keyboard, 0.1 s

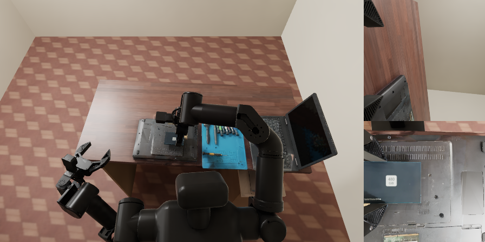R -31 1031 525, -16 99 2, 8 0 100, 70. L -398 976 465, 35 25 90, 93 1 -37, 103. Camera 1098, -1 85 52, 100 1 0

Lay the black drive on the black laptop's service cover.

R> a2 f1 w2 x40
